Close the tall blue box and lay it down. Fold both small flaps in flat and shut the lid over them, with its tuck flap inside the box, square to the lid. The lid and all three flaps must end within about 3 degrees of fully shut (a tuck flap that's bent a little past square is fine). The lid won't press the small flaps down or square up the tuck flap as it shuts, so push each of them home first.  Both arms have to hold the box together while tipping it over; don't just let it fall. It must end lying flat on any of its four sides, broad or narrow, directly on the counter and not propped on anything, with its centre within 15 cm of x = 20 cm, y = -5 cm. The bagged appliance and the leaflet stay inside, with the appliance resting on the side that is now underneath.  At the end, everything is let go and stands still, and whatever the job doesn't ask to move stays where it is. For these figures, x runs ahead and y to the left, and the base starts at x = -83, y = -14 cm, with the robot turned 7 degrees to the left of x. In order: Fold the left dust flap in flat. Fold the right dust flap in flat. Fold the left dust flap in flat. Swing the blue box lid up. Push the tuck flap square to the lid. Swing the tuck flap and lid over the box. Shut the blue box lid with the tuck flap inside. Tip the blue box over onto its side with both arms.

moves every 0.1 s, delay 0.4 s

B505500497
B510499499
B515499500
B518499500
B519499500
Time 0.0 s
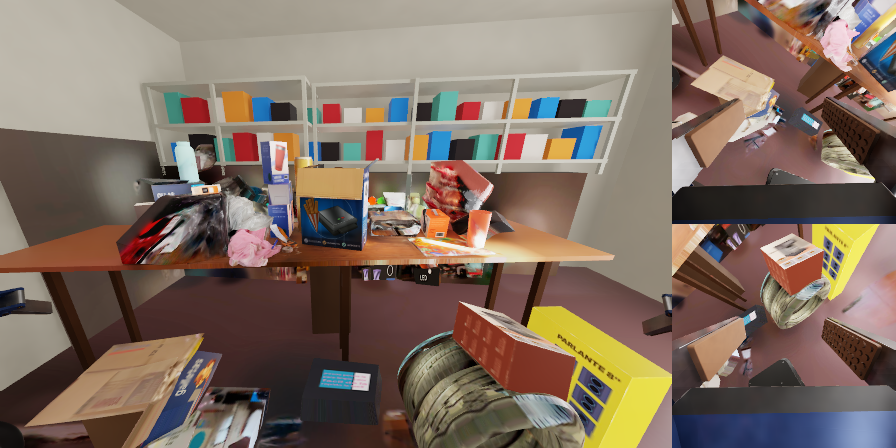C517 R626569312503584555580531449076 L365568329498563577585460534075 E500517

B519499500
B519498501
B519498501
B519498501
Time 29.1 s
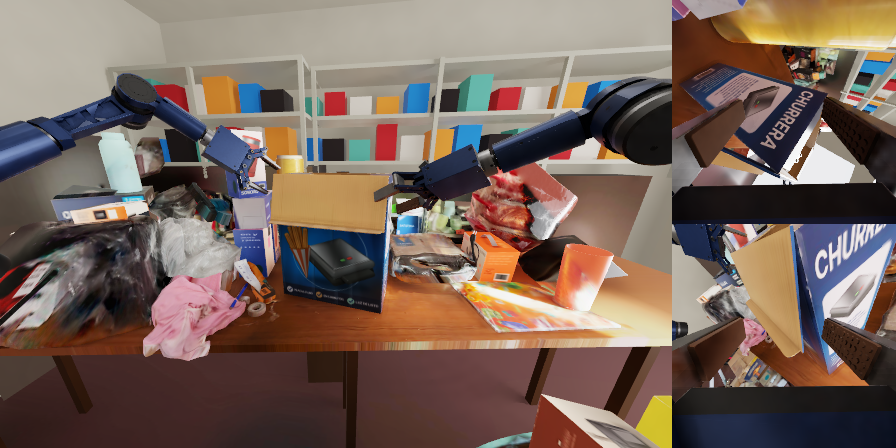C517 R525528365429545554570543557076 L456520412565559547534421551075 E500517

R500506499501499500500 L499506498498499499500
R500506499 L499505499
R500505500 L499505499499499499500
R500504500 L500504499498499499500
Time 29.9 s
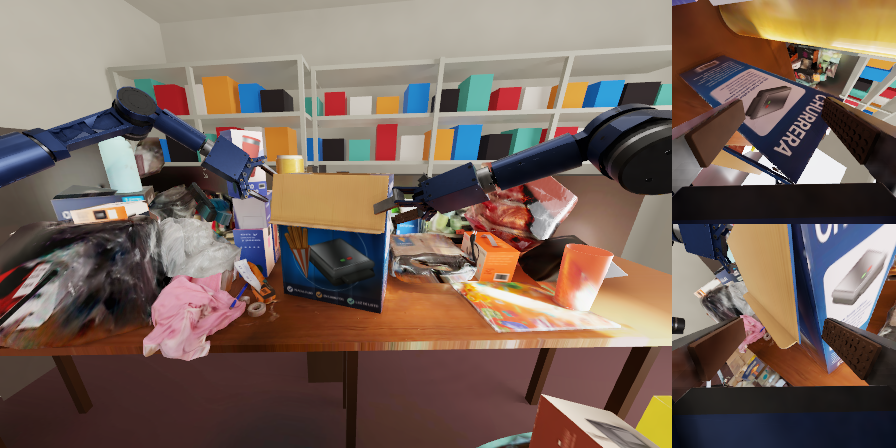C517 R525534364428544554569542559076 L455525411566559546529423557075 E500517

R500503499 L499502500
R500503499 L500502499
R500502500500499501500 L500502499499500499500
R500502500 L500503500
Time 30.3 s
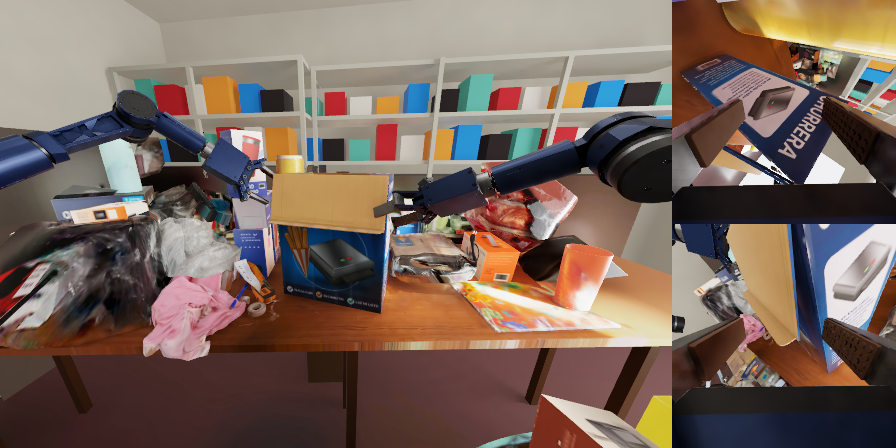C517 R525535364427544553569541560076 L455527410566559546528423558075 E500517

R500503500 L500503500
R500502500 L500502499499499499500
R500502500501500500500 L500502499
R500502499 L500502499
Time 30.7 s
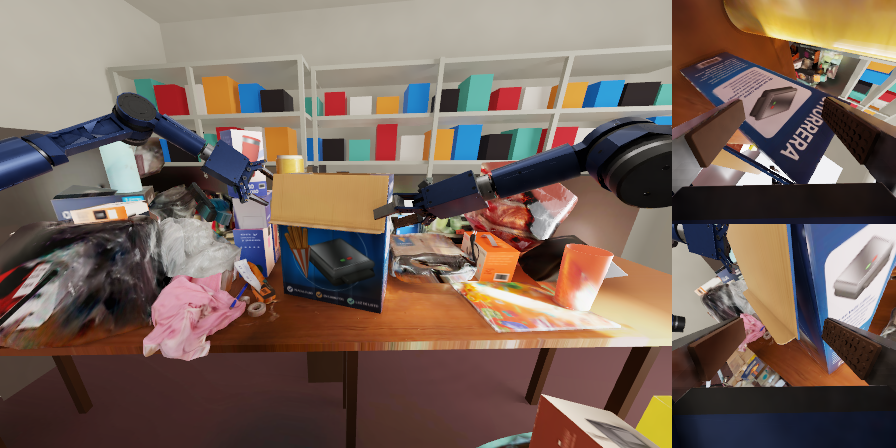C517 R525536364427543553568541560076 L455528410567559546526424559075 E500517

R500503499 L500502499
R500502500 L499502500499499500500
R500502500 L499502500
hold
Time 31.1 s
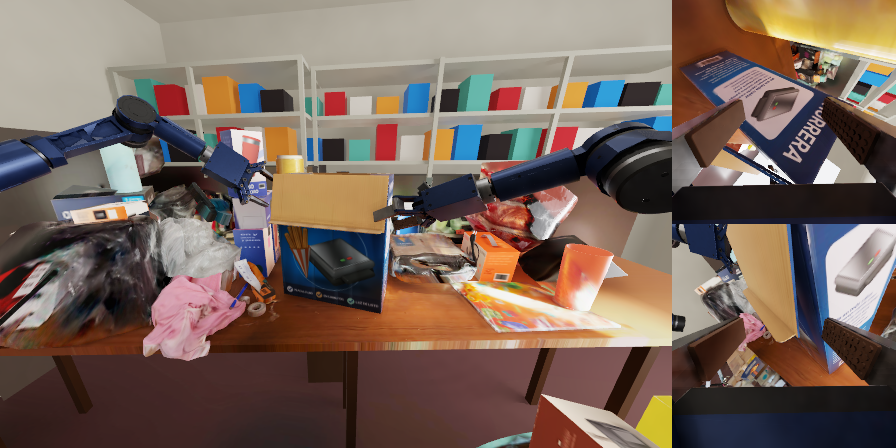C517 R525537363427543553568541561076 L455529410567558546525424560075 E500517

hold
hold
hold
R494502502
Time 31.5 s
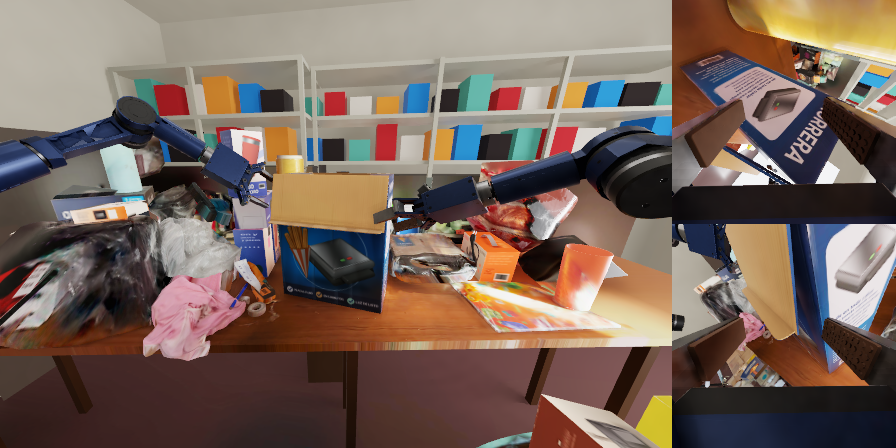C517 R525538363427543553568541561076 L455529410567558546524425561075 E500517

R489503503
R487505503
R489504503
R489503503
R488501503
R487501503
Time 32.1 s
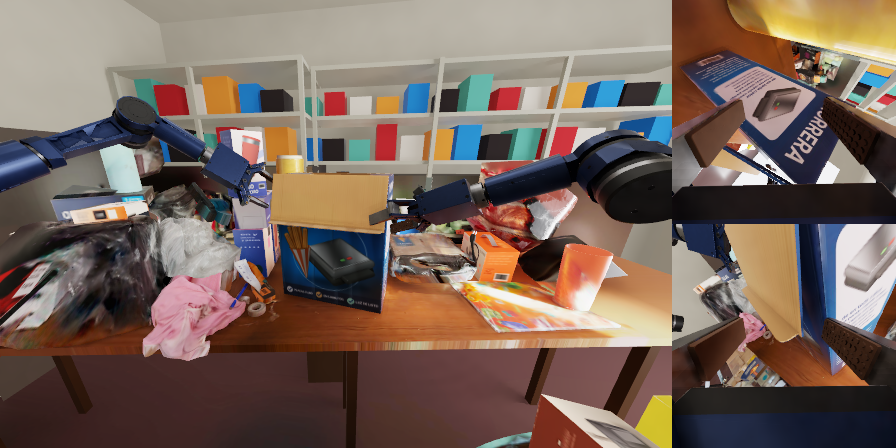C517 R522539364427542553568541561076 L455529410567559546524425561075 E500517

R486501504
R492501502
R493490485
R489478470
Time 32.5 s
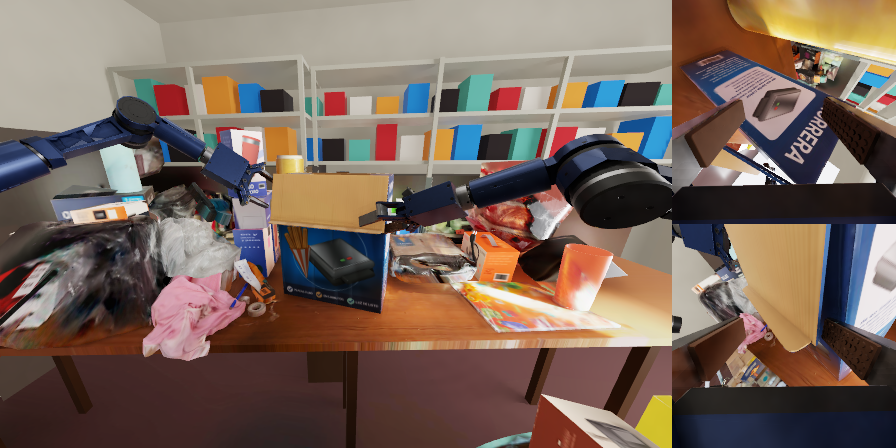C517 R517540365427542553568541561076 L455529410567559546524425561075 E500517

R490469470499499501500
R491466473498498502500
R493460482
R496456490499499501500
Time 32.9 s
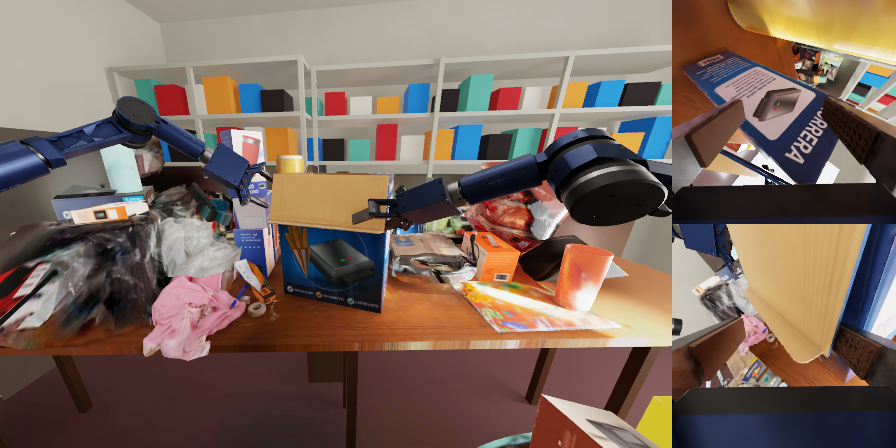C517 R513537363427543553568542560076 L455529410567559546524425561075 E500517

R498467496
R498478499
R499490499
R500497499
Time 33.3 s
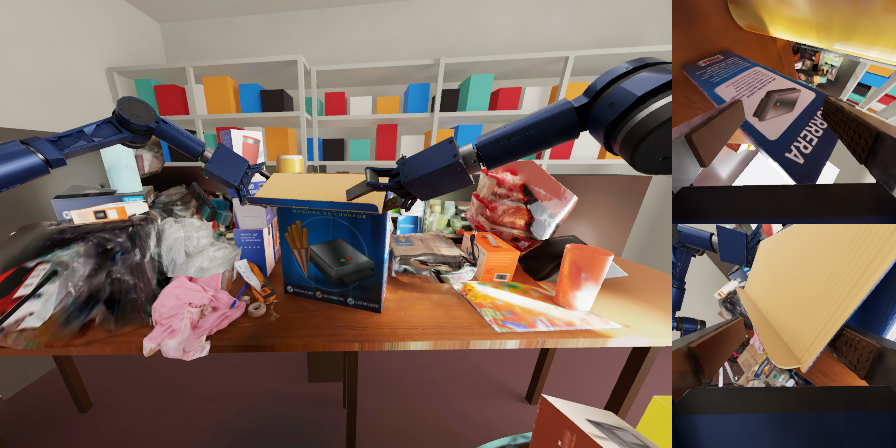C517 R510522353425543551566545560076 L455529410567559546524425561075 E500517

R500500500
hold
hold
R500499502
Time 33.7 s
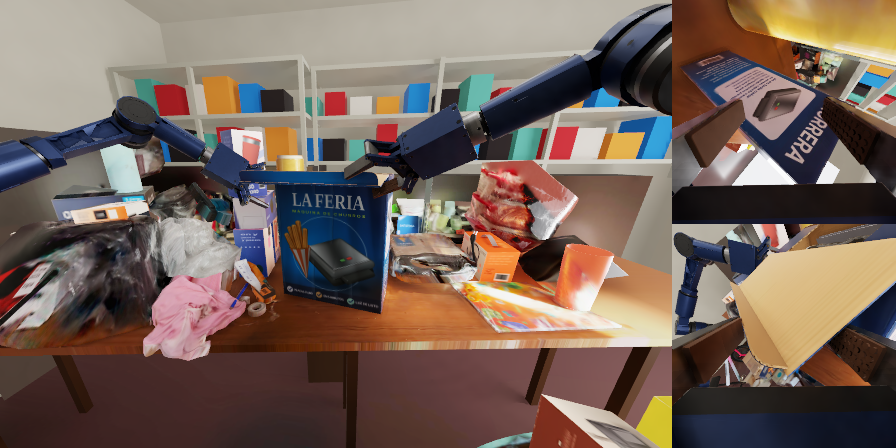C517 R509516351425544549566547558078 L455529410567559546524425561075 E500517

R501499502
R500500500500500500500
R500500500
R501500500
R501502499
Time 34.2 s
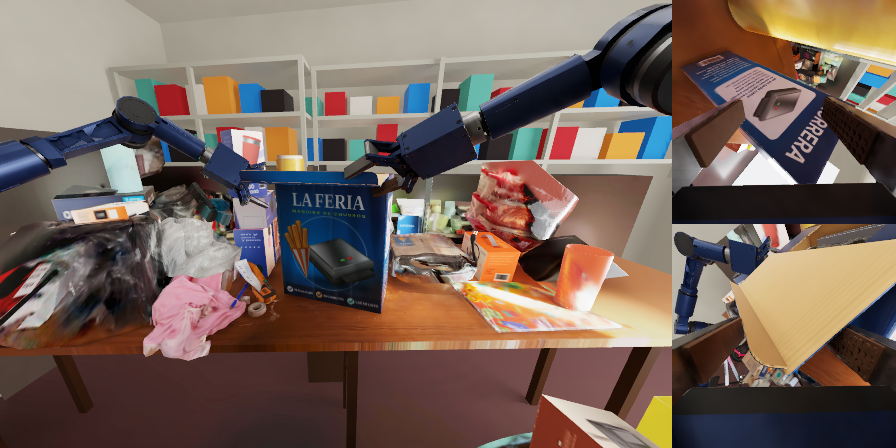C517 R509515351425544549566546559078 L455529410567559546524425561075 E500517

R500502500
R499501500
R500502499
R501502499
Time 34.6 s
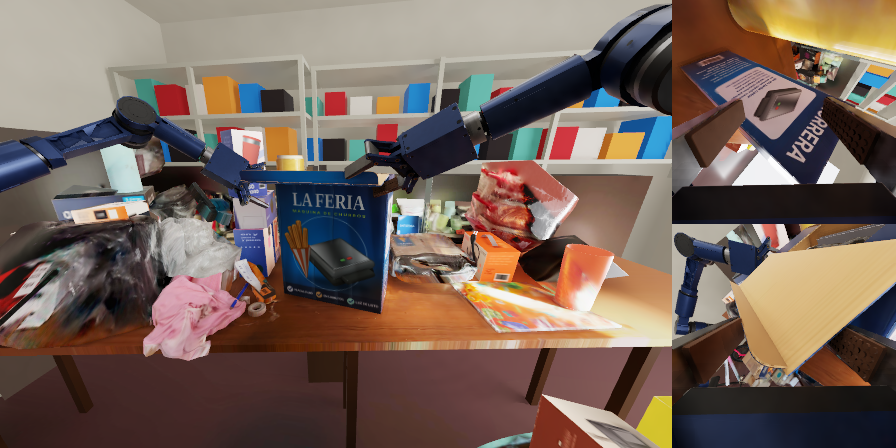C517 R509516351425544549566546559078 L455529410567559546524425561075 E500517

hold
hold
hold
hold
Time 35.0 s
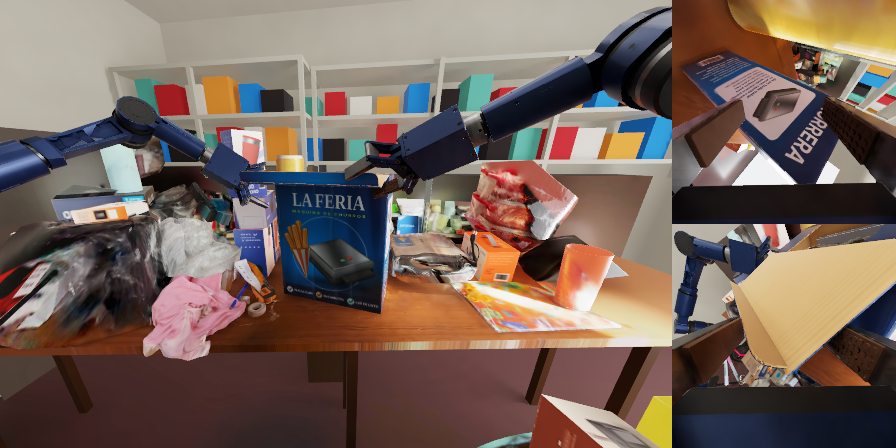C517 R509516351425544550566546559078 L455529410567559546524425561075 E500517

R499500497
R499501495
R499501496
R498501496
R499501498
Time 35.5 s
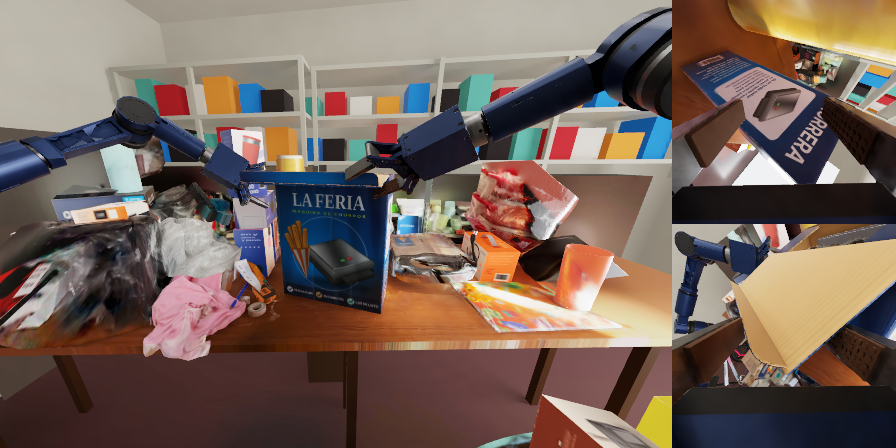C517 R510516351425544550566546559077 L455529410567559546524425561075 E500517

R500502499
R499503498
R499502499
R500502500
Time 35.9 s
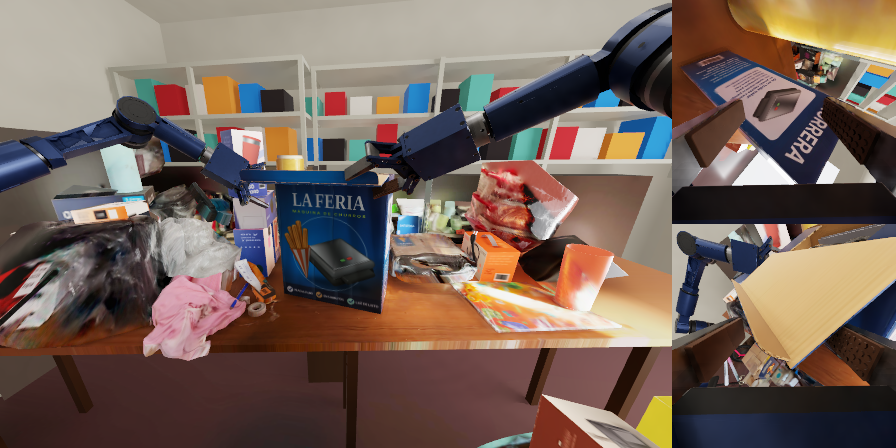C517 R509516350425543550566546560077 L455529410567559546524425561075 E500517

R500502499
R500502500
R500503500
R500503500
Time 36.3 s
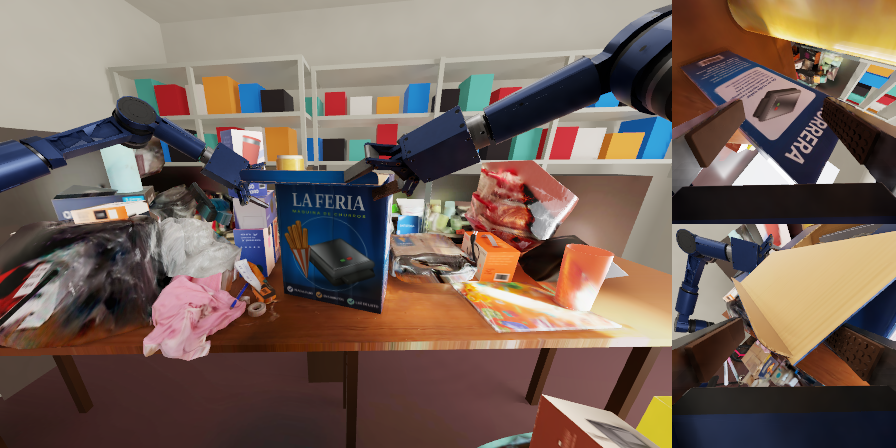C517 R509516349425543550566545560077 L455529410567559546524425561075 E500517

hold
R500502501
R501502502
R501502501
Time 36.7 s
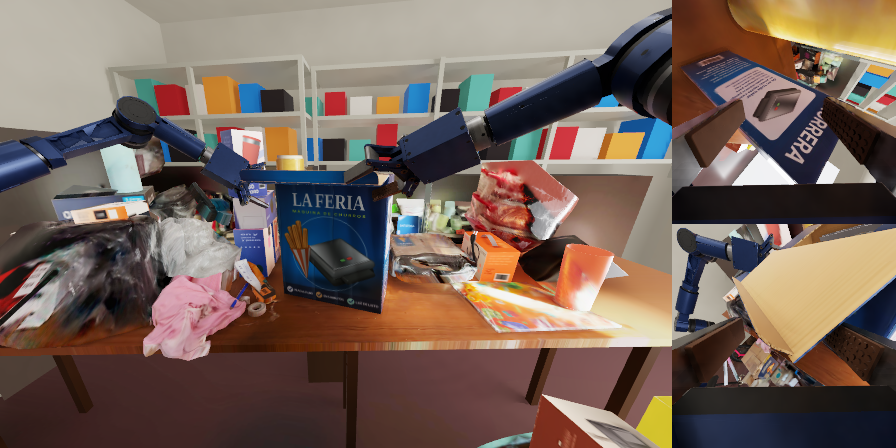C517 R509517349425543550566545560077 L455529410567559546524425561075 E500517

R500502501
R500502502
R501502502
hold
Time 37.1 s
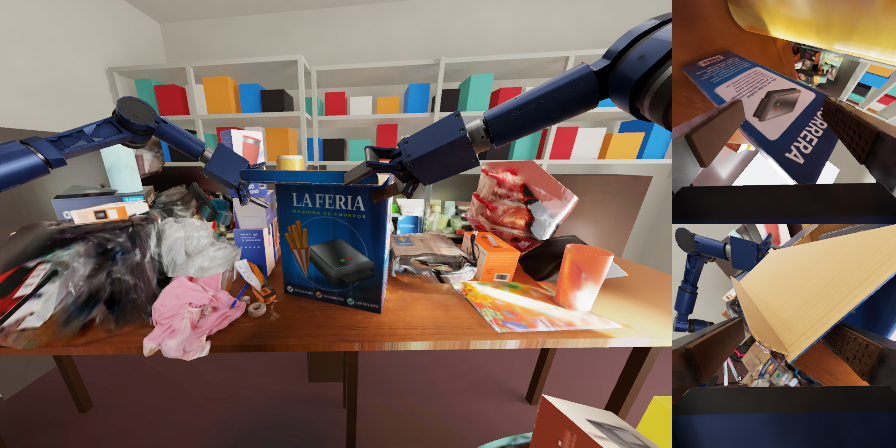C517 R509518349425543550566545560077 L455529410567559546524425561075 E500517

hold
hold
hold
hold
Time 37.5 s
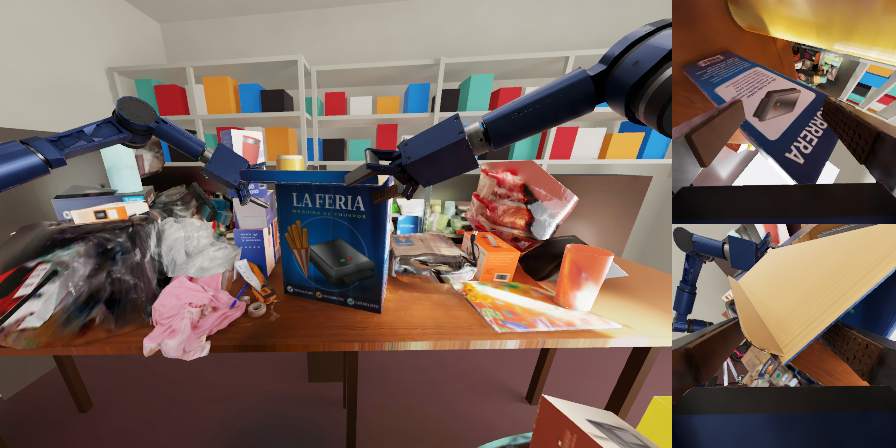C517 R509518350425543550566546560077 L455529410567559546524425561075 E500517

R500500501
R501500502
R501501502
R501500502
R501500502
R500500502
R500500502
R501500502
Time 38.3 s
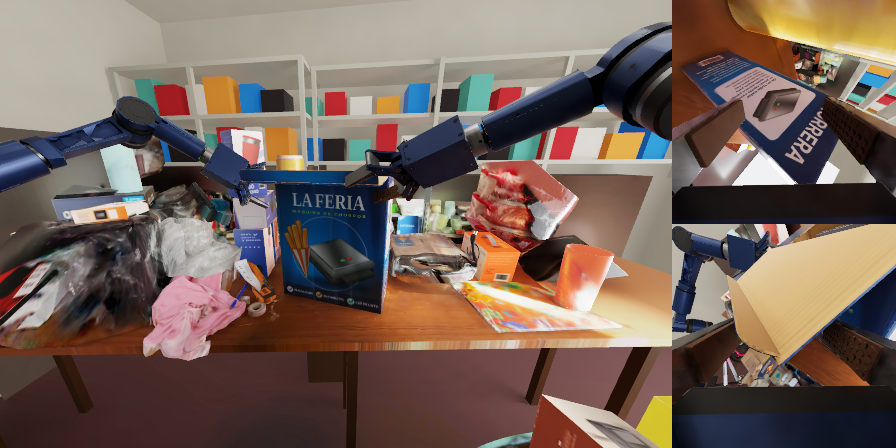C517 R510519350425543550566545560077 L455529410567559546524425561075 E500517

R501500502
R501500502
R501500502
R501500502
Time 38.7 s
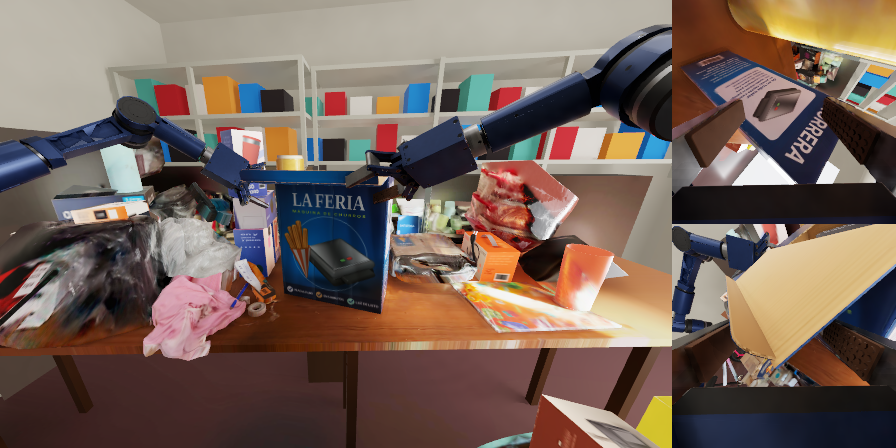C517 R510519351425543550566545560077 L455529410567559546524425561075 E500517

R501500502
R500500502
R500500503
R501500503
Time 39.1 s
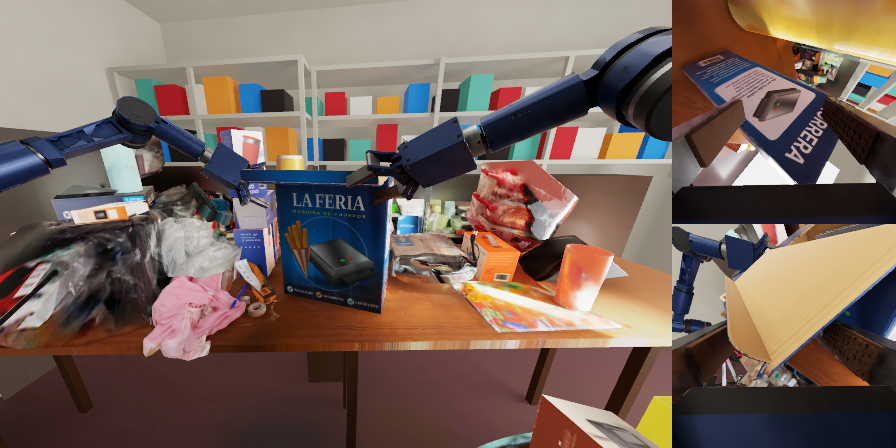C517 R510519352425543550566545560077 L455529410567559546524425561075 E500517

R501500502
R500500500
hold
R500500499
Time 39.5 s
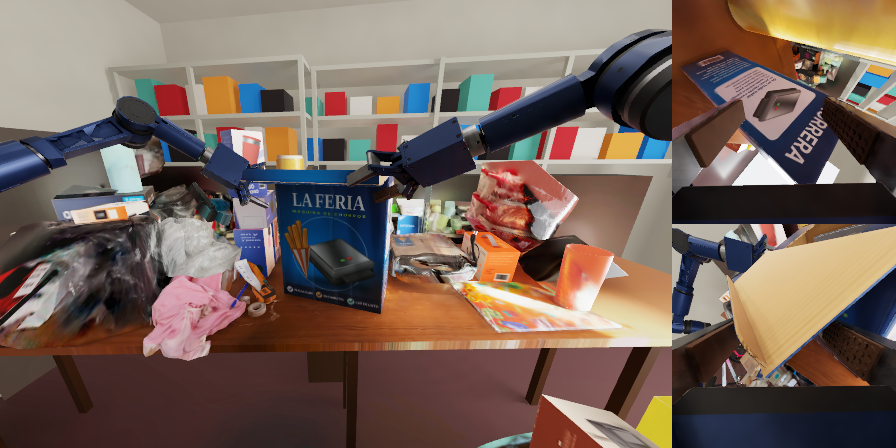C517 R510519353425543550566545560077 L455529410567559546524425561075 E500517

hold
hold
hold
R499495496
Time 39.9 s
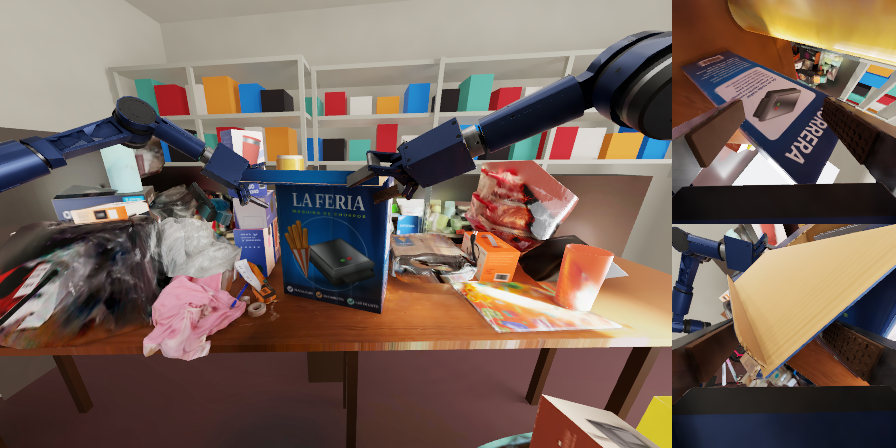C517 R510519353425543550566545560077 L455529410567559546524425561075 E500517

R497490491
R496470494
R496452499501500500500
R499451510500502500500
R501454521498503501500
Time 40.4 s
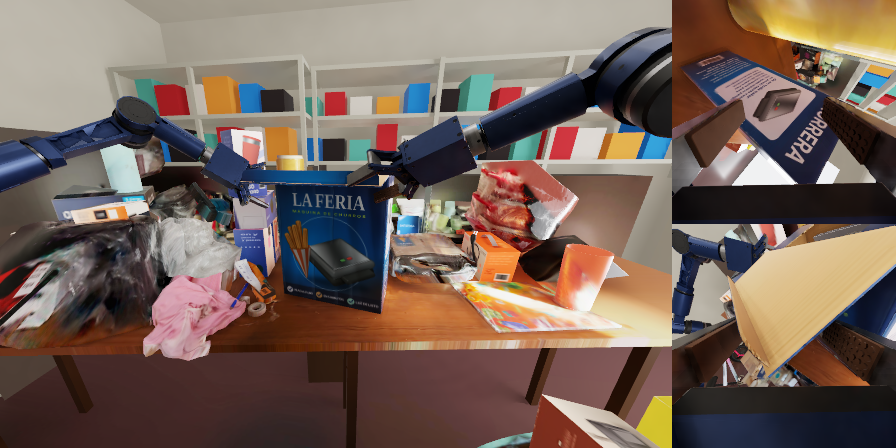C517 R510518352425543550566546560077 L455529410567559546524425561075 E500517

R504462533495506501500
R506469541493509502500
R504483530495507501500
R501496516497504500500
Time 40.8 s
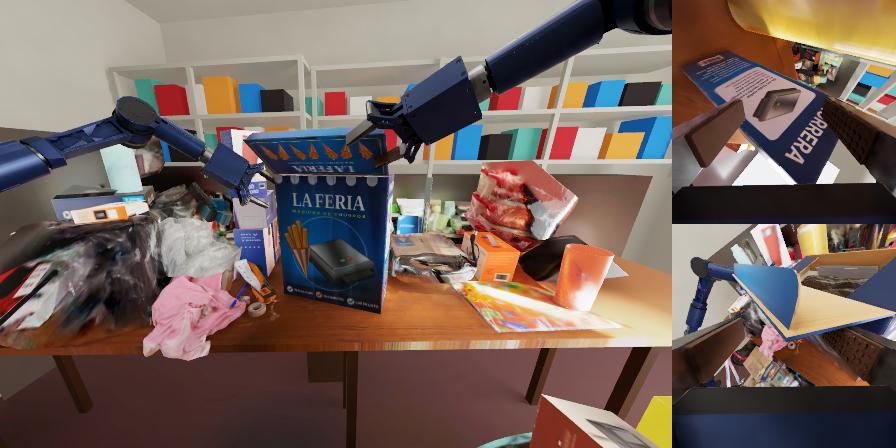C517 R510499355426543551567546558077 L455529410567559546524425561075 E500517

R501498513497504501500
R502499513496504501500
R502499513497504501500
R502499514497504501500
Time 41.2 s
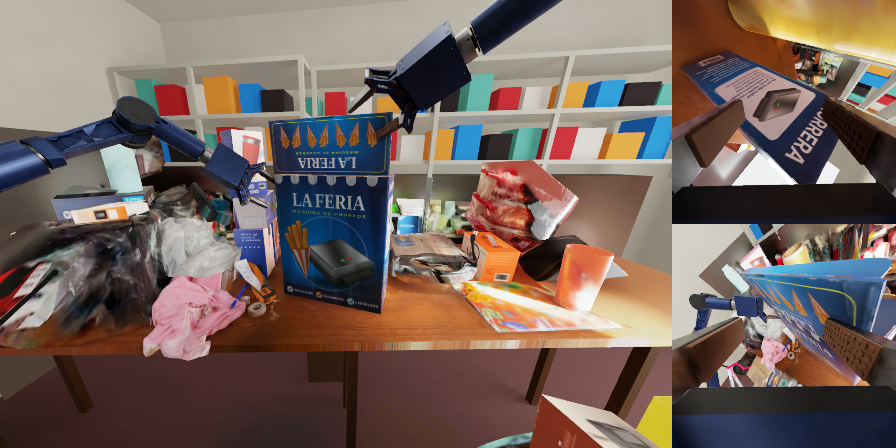C517 R512488368431546555572552547077 L455529410567559546524425561075 E500517

R502499514497504500500
R500499508
R500502508498502501500
R502503512496504501500
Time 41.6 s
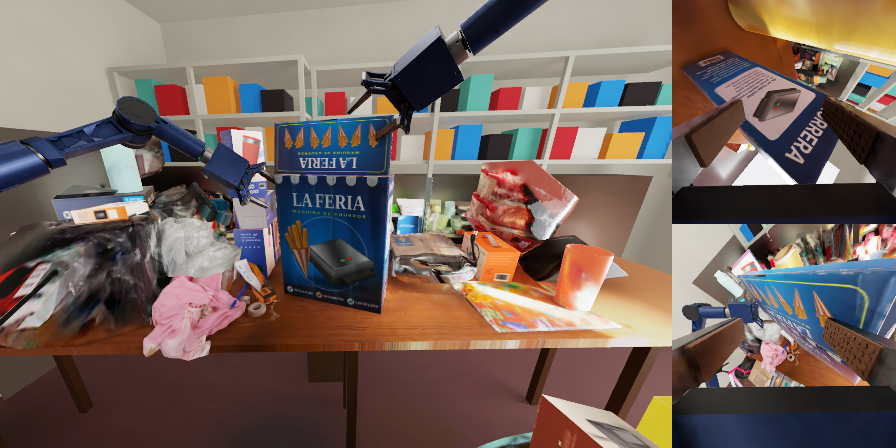C517 R513487374433548557573555540077 L455529410567559546524425561075 E500517

R502504513496505500500
R501504513497504501500
R501504513497504501500
R502504513496504501500
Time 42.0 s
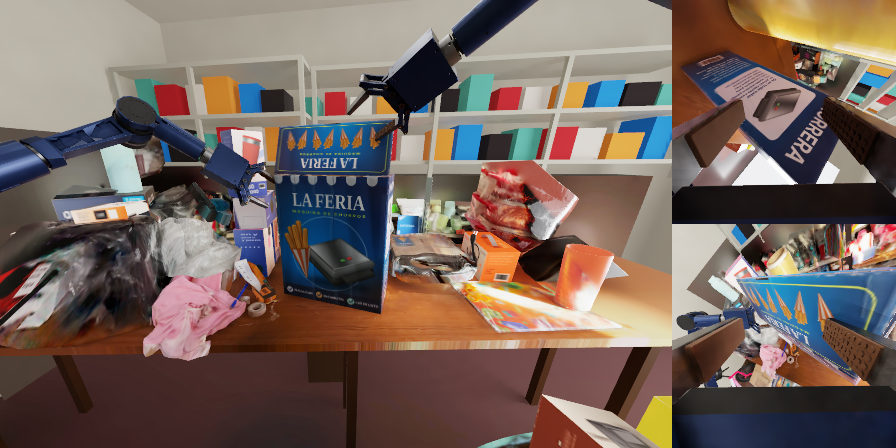C517 R513487378436550558575557534077 L455529410567559546524425561075 E500517

R501503509497503500500
R500504509498503500500
R500506511497504501500
R501508511496505501500
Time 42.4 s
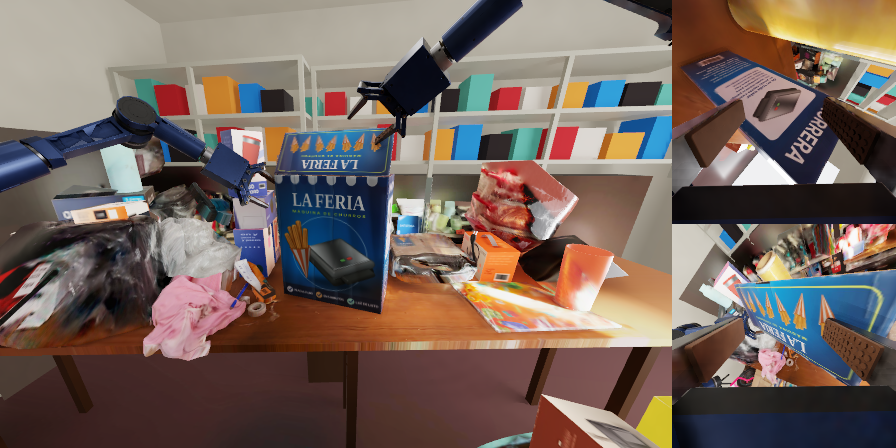C517 R514489384439552560576559525077 L455529410567559546524425561075 E500517

R501508511497504501500
R501508511497504501500
R501508511497504500500
R500506509497503500500
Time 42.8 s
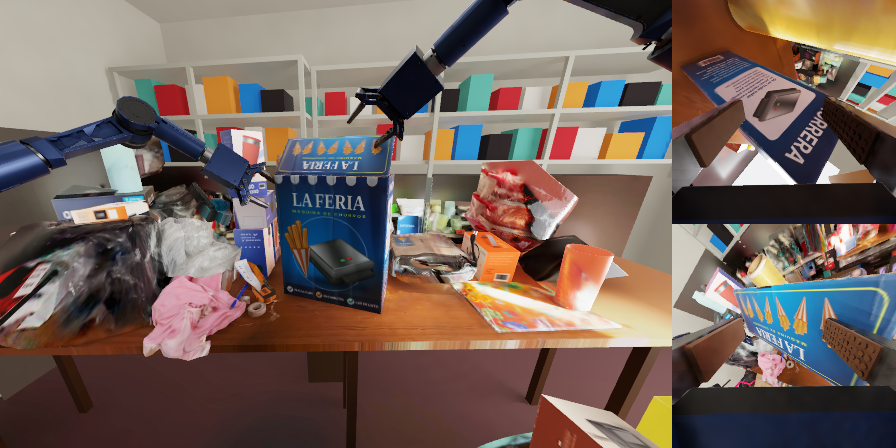C517 R514491389442555561577561518077 L455529410567559546524425561075 E500517

R500507507
R501508505
R502507505499501500500
R501507504
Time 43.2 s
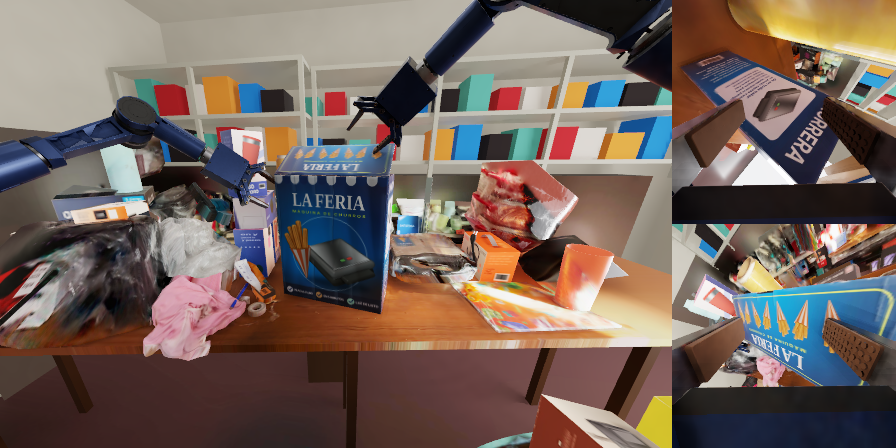C517 R515494393446557562577563510077 L455529410567559546524425561075 E500517

R501506503
R501506503500501500500
R501505503
R501505502
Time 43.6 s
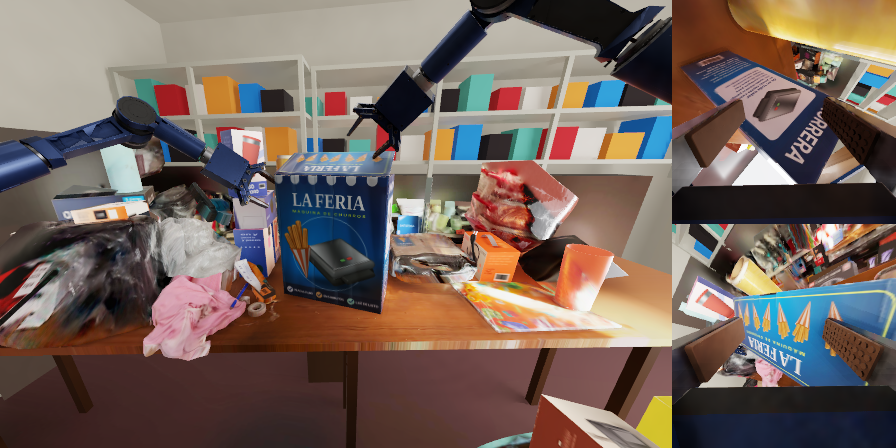C517 R515497396447558561577563508077 L455529410567559546524425561075 E500517

R501504502499500500500
R501504502
R500503502
R500503502500501500500
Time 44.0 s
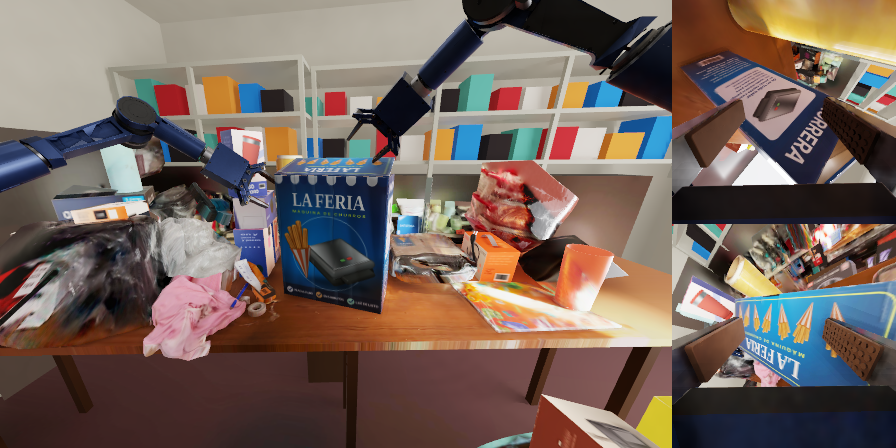C517 R515499397447558562578563507077 L455529410567559546524425561075 E500517

R500503501
R500502501
R500502502
R501502501
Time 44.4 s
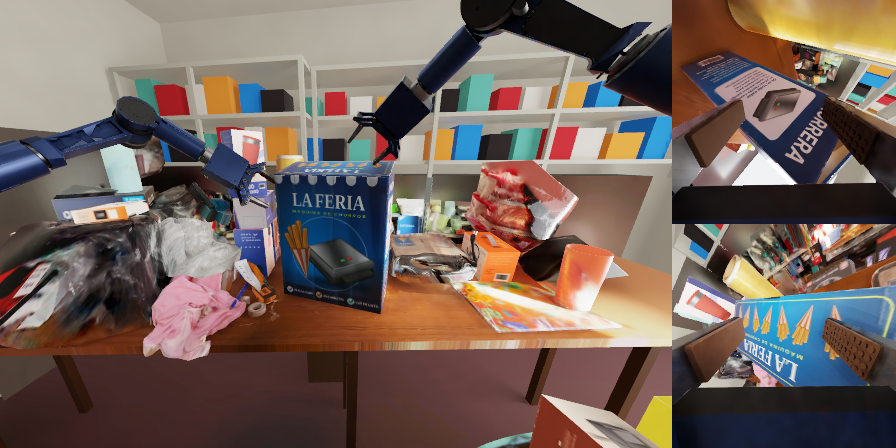C517 R516500398448559562577563506077 L455529410567559546524425561075 E500517

R501503501
R500503501
R500502501
R501502501499501501500
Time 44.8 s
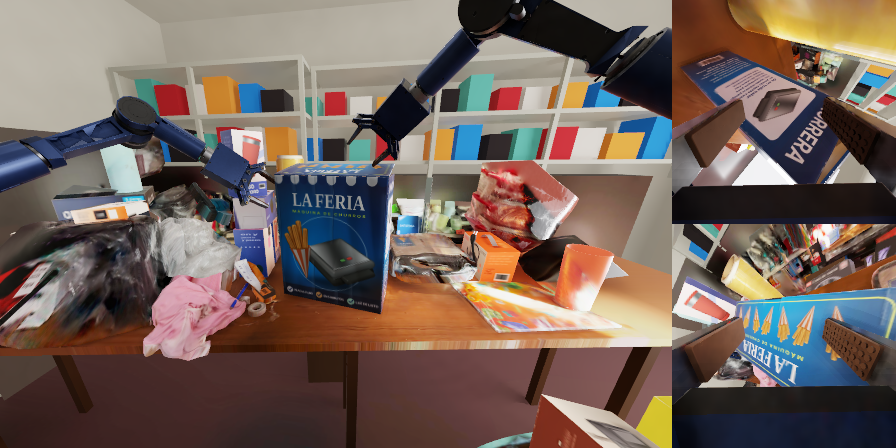C517 R515501398448559562578563506077 L455529410567559546524425561075 E500517

R501502501
R500503502
R500503502
hold
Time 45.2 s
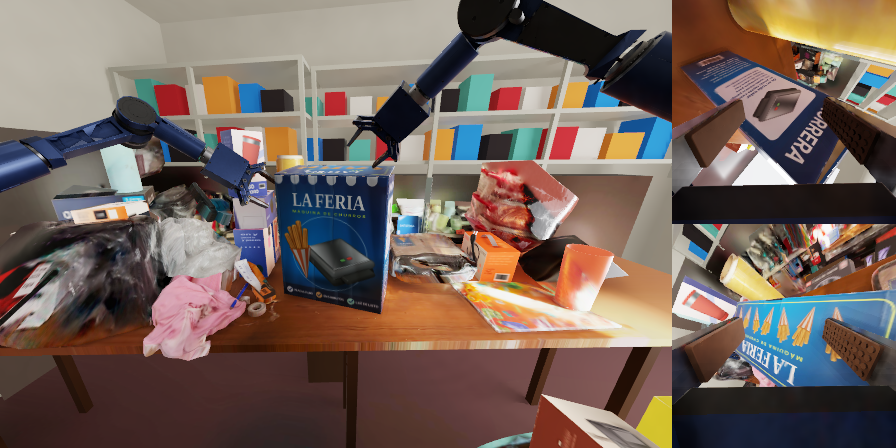C517 R515502399448559562577563505077 L455529410567559546524425561075 E500517

hold
hold
hold
hold
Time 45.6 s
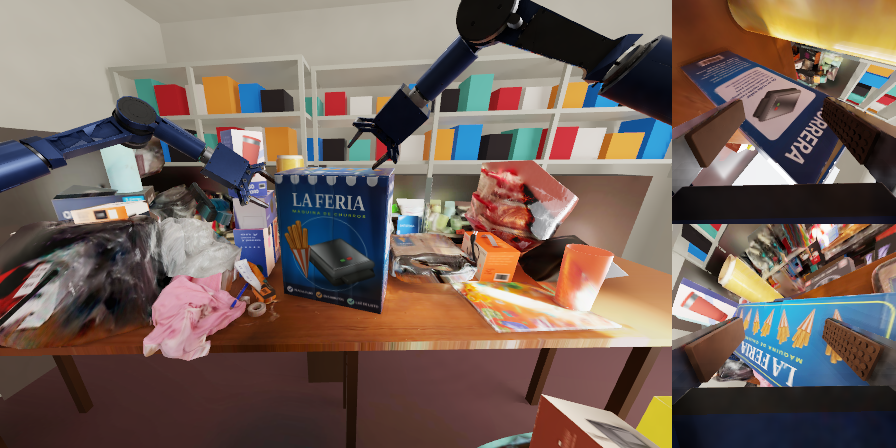C517 R516503399448559562577564504077 L455529410567559546524425561075 E500517

R500501500
R500502500
R500503500
R500503500
R500502500
R500502500
R500502500
R500502500
